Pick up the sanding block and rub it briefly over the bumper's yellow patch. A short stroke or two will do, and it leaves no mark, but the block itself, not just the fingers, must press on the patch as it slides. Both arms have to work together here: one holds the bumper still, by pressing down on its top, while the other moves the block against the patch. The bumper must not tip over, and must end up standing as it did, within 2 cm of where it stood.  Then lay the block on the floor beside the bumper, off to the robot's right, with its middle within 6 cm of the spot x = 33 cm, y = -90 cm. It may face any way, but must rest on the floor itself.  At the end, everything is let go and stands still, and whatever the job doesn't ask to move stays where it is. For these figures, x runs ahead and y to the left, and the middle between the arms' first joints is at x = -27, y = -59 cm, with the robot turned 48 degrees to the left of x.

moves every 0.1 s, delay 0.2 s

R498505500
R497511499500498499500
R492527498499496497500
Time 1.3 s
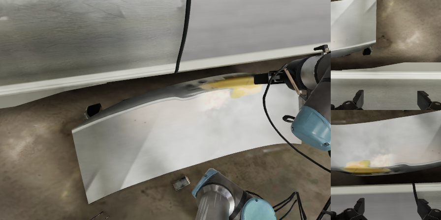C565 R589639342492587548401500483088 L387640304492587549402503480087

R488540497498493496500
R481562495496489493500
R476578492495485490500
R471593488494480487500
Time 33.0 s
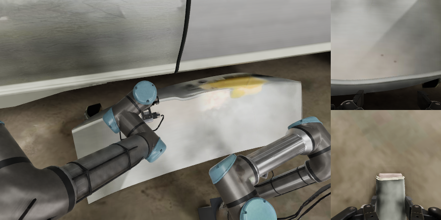C565 R658855302524597489460500408049 L492734358492595529404500472087

R500501500500500500460
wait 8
R499495500
R499489500
R499471502
R500453503
R500429511501498500490
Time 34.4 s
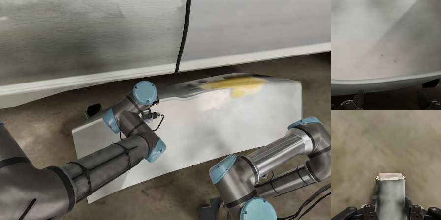C565 R658854302524597489460500408048 L492734358492595529404500472087

R500411517501497501490
R499399528503493501490
R498392538504491501490
R496391550505488502490
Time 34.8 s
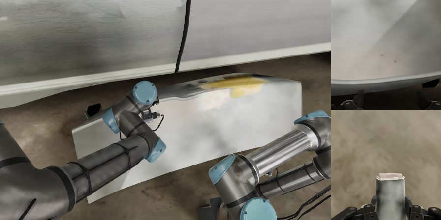C565 R658840304524597490461500408048 L492734358492595529404500472087

R495392559506485502490
R495396569507483502490
R494400576507482502490
R494405583508480503490
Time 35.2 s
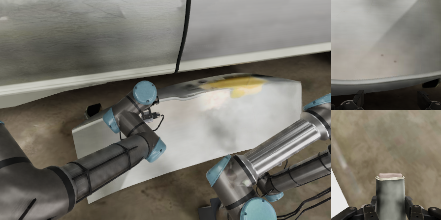C565 R658814315523597496469503405048 L492734358492595529404500472087

R495409587508479503490
R495415593508479503490
R497419598508479503490
R497426604508479502490 L501504503500500500460
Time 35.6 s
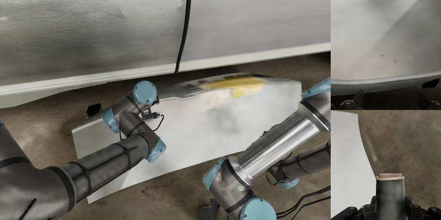C565 R657792334520598505485509402048 L492734358492595529404500472087

R497432608508479502490 L502507506500500500460
R498441613508480502490 L503517516500500500460
R498449617508480502490 L505527524
R497460621508482502490 L507543536500500500460
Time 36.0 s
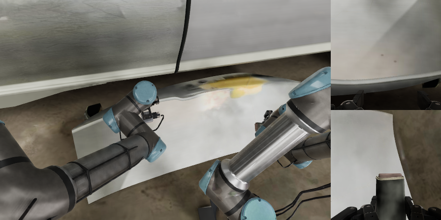C565 R657774359516597515502515401048 L492735359492595529404500472082

R495470623507483502490 L508555545500500500460
R492486620506486502490 L507564548500500500460
R490499616505488502490 L506569548500500500460
R488511602503492502490 L503566542500500500460
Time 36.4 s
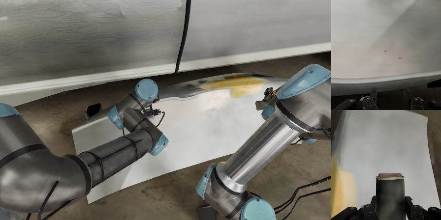C565 R656764387512596524517521404048 L494743366492595529404500472044

R487519589502495501490 L502561535500500500474
R488521569 L500550526500500500488
R489521553 L500540519500500500493
R491518538 L499531513
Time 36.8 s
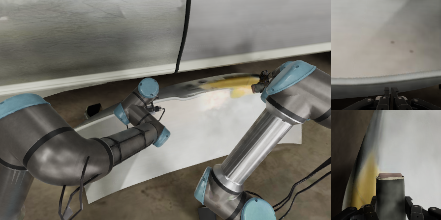C565 R654765413508596527524525406048 L495759377492595529404500472005

R493515527 L499524509
R495510517 L499516506
R497506510 L499510504
R498503505 L500506502
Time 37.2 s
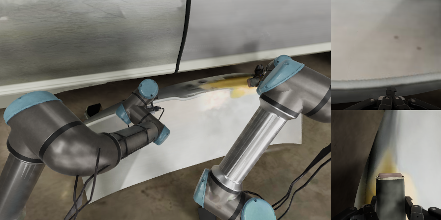C565 R652770423508596528525525406048 L494767380492595529404500472000

R499502503 L500504501
R499501501 L500503500
hold
hold
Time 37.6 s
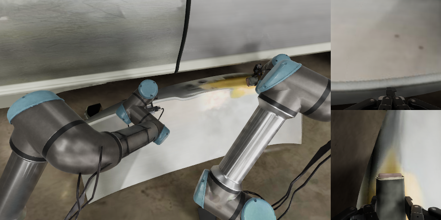C565 R651771425508596528525525406048 L494768381492595529404500472000

hold
hold
hold
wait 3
L500500499
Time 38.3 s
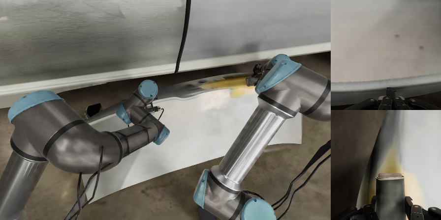C565 R651771425508596528525525406048 L494769381492595529404500472000

R501498501 L500501499
hold
L500501499
L500502499
L500502499
L500502499
L500503499
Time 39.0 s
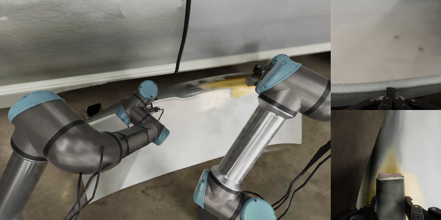C565 R651771425508596528525525406048 L494769380492595529404500472000

L499503499
L499503499
L499504499
L499504499
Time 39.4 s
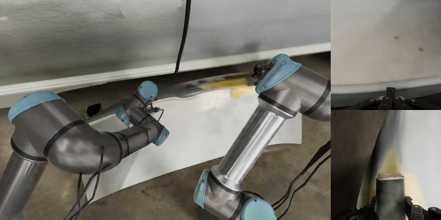C565 R651771425508596528525525406048 L494770380492595529404500472000

L499504499
L499504499
L499504499
L499504499
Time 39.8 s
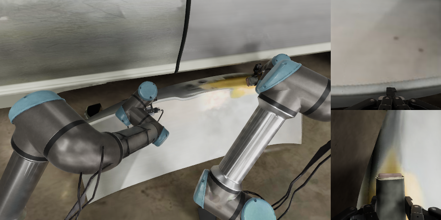C565 R651771425508596528525525406048 L494770380492595529404500472000

L499504499
L499503499
L499503499
L499503499
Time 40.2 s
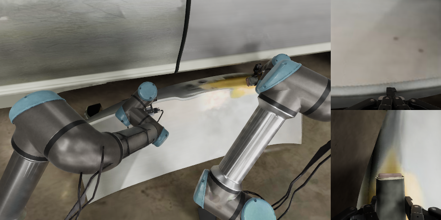C565 R651771425508596528525525406048 L494770380492595529404501472000

L499503499
L499503499
L499503499
L499503499
L499503499
L499503499
L499503499
L499503499
L499502499
L499502500
R500501499 L500502500
L500502500
L500502500
L500502500
R500501500 L500502500
L499502500
L499502500
R500501500 L499502500
L499502500
R498500499 L500502500
R497500499 L500502500
R494500498 L500502500
R491499497 L499502500
R489498497 L499502500
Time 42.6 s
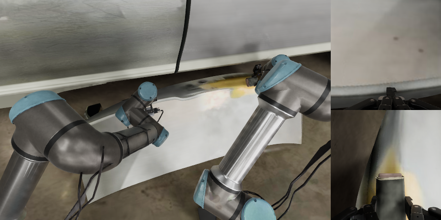C565 R651772425508596528525525406048 L494770380492595529404500472000

R488497497 L499502500
R487496497 L499502500
R487496497 L499503500
R487496497 L500503499
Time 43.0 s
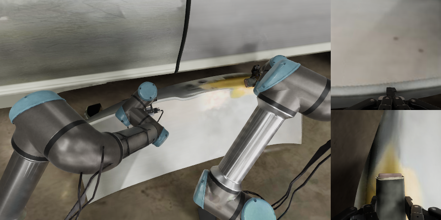C565 R648772424508596527525525406048 L494770380492595529404500472000

R487496497 L500503499
R487496497 L500503499
R487496497 L499503499
R487496497 L499503499
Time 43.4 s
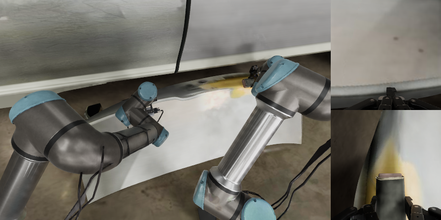C565 R645772423508596527525525406048 L494770380492595529404500472000

R487496497 L499503499
R487496497 L499502500
R487496497 L499502500
R487496497 L499502500
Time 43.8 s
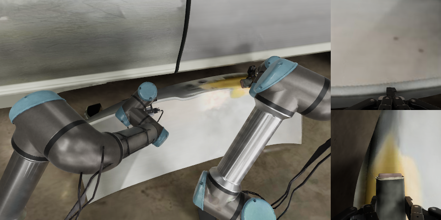C565 R642772422508596527525525406048 L494770380492595529404501472000

R487496497 L500502500
R487496497 L500502500
R486496497 L500502500
R486496497 L500502500
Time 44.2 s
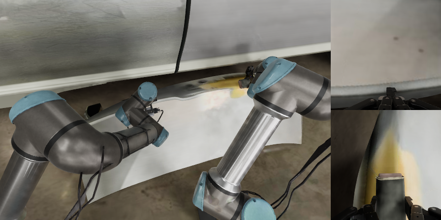C565 R639771421508596527525525406048 L494770380492595529404501472000

R486496497 L499502500
R486496497 L499502500
R486497497 L499502500
R486497496 L499502500
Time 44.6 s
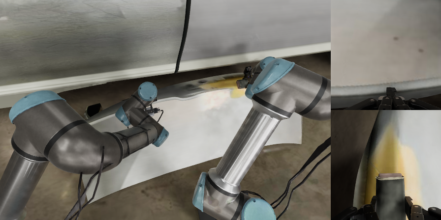C565 R636771420508596527525525406048 L494770380492595529404500472000

R486497496 L500502500
R486497496 L500502499
R486497497 L500503499
R486497497 L499503499
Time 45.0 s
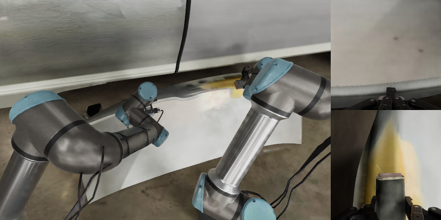C565 R633771419508596528525525406048 L494770380492595529404500472000

R486497497 L499503499
R485497497 L499503499
R485497497 L499503499
R485497497 L499502500
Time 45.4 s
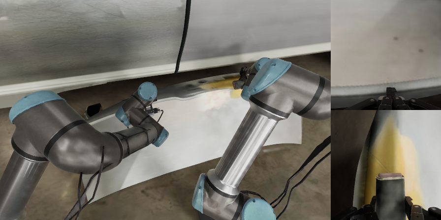C565 R630771418508596528525525406049 L494770380492595529404501472000

R485497496 L499502500
R485497496 L500502500
R486497496 L500502500
R489497497 L500502500
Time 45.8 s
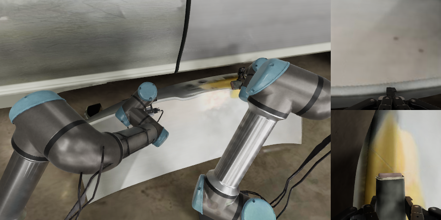C565 R627770417508596528524525406049 L494770380492595529404501472000

R489497498 L499502500
R490498498 L499502500
R490498498 L499502500
R491498498 L499502500
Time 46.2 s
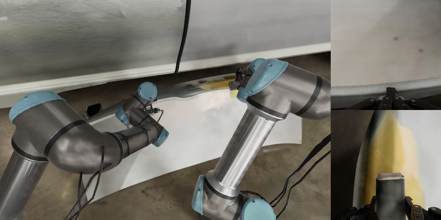C565 R624770416508596528525525406049 L494770380492595529404500472000

R491498498 L500502500
R491498498 L500502500
R491498498 L500502500
R492498498 L499502500
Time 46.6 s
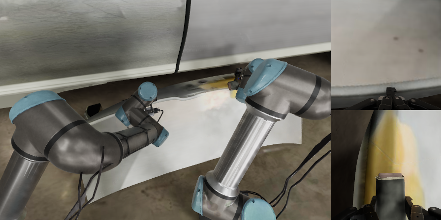C565 R623770416508596528524525406049 L494770380492595529404500472000

R492498498 L499502499
R493498499 L499503499
R493499499 L499503499
R493499499 L499503499
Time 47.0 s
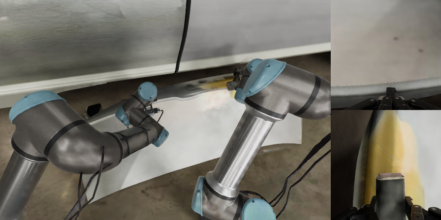C565 R621770415508596528524525406049 L494770380492595529404500472000

R493499499 L499503499
R493499499 L499502500
R493499498 L499502500
R493499498 L499502500
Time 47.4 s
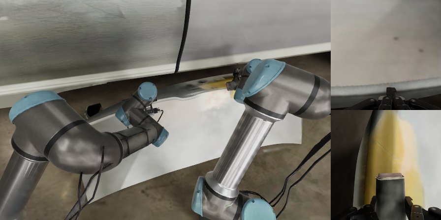C565 R620770415508596528524525406049 L494770380492595529404501472000

R493499498 L500502500
R493499498 L500502499
R493499498 L500502500
R494499499 L499502500
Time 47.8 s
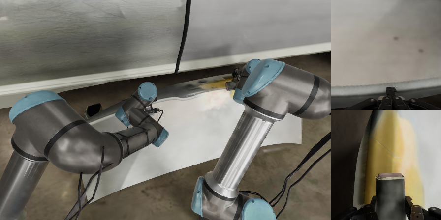C565 R619770415508596528524525406049 L494770380492595529404501472000

R495499499 L499502500
R496499499 L499502500
R496499500 L499502500
R496499500 L500502500
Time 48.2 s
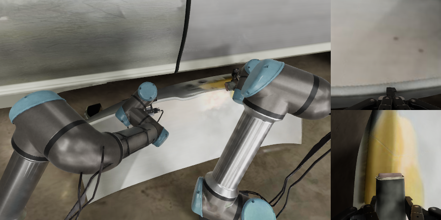C565 R618770414508596528525525406049 L494770380492595529404501472000

R500500500 L500502500
L500502499
R501499500 L500502499
L499502500
L499502500
L499503500
L499503499
L499503499
L499503499
L499503499
L499503499
L499502500
R502497495 L499500499
R503494490 L499497499
R508490474 L499491499
R512485461 L499485499
R520486440500503499490 L500468496
R526490422499505499490 L500454491
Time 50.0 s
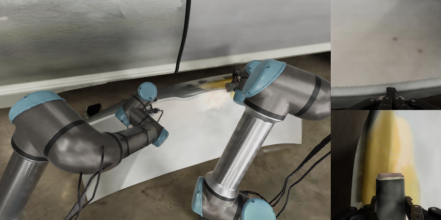C565 R619769412508596527525525406048 L494770379492595529404500472000

R531500407497510499490 L499441482500500500540
R534510398496513498490 L498433473500500500540
R535521393494517498490 L497431464500500500540
R536529392493519498490 L496432456500500500540
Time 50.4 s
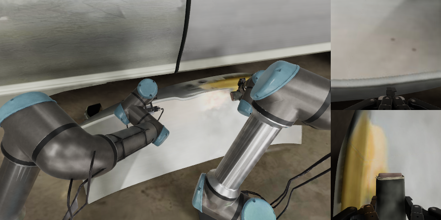C565 R625767395510596526521524405048 L494761377492595529404500472000

R536537393492521497490 L496438454500500500540
R535544394492523497490 L496445453500500500540
R534552396491524497490 L496457461500500500540
R533557398491525497490 L497468468500500500540
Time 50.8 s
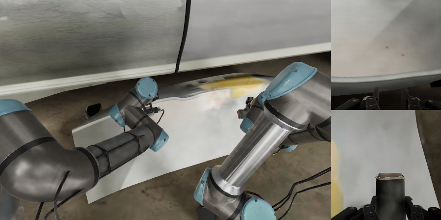C565 R635775366516597518504517402048 L493743366492595529404500472040

R532563401491525497490 L498479479500500500540
R531567404491526497490 L499488488500500500526
R530573408491525498490 L499493494500500500512
R528577411492524498490 L499496497500500500507
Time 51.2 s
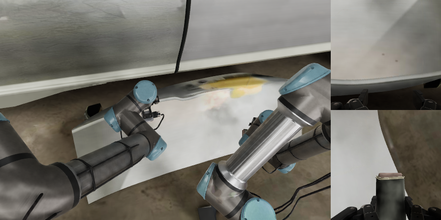C565 R643788345520598508487511401048 L493736360492595529404500472078

R526583416492522498490 L499498499
R524588421493521498490
R522594430494518498490
R520599437495515498490
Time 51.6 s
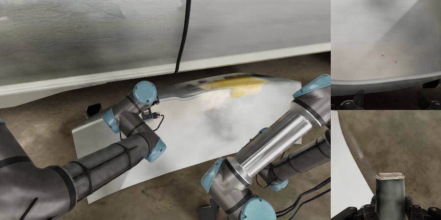C565 R650806324522597497468504406048 L492735358492595529404500472087

R516598449496510499490
R513595459498506499490
R509584471499503499490
R506573480
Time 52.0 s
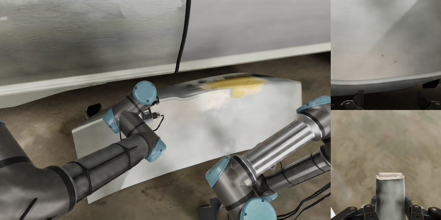C565 R656832307523597489455501411048 L492735358492596529404500472087

R503556487
R502542493
R502530496
R502522498
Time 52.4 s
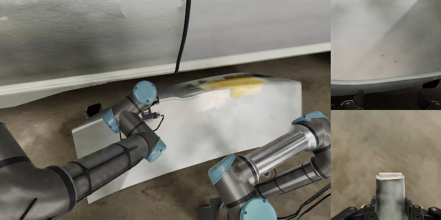C565 R657847303523597489454501411048 L492735358492596529404500472087

R501514499
R501509500
R501505500
R501502500
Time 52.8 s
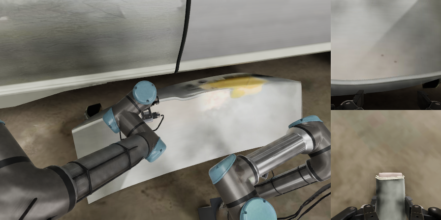C565 R657853302523597489454501411048 L492735358492595529404500472087

hold
hold
hold
R501500501500500500522
R501500501500500500522
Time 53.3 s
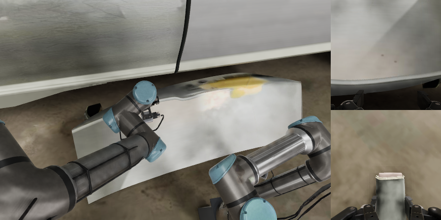C565 R657854302523597489454501411048 L492735358492595529404500472087

R500500500500500500522
R500500500500500500522
R500500500500500500518
hold
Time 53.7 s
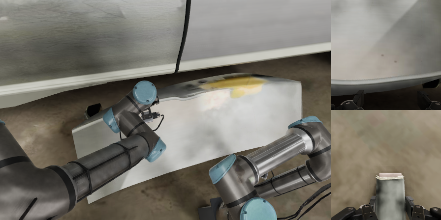C565 R658854302523597489454501411061 L492735358492595529404500472087

hold
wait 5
R499494500500500500518
R499489501500500500518
R497473502500500500518
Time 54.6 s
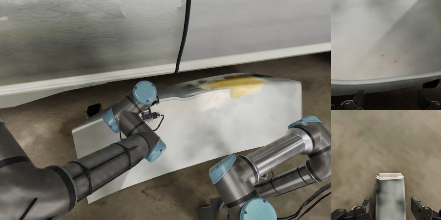C565 R658854302523597489454501411070 L492735358492595529404500472087

R495459503500500500518
R493442503
R492430504
R491429504
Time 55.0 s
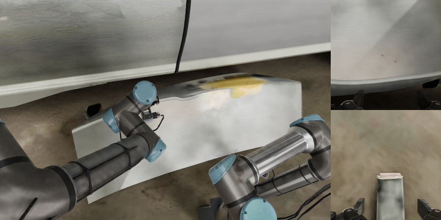C565 R657849302523597489454501411088 L492735358492595529404500472087

R492432503
R493446502
R494459501
R496473501
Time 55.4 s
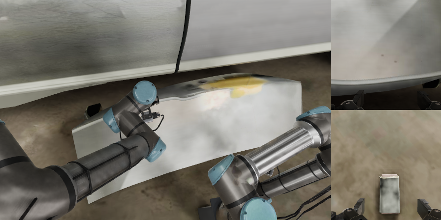C565 R655833303523597489454501411088 L492735358492595529404500472087

R497484500
R498491500
R499495500
R499498500
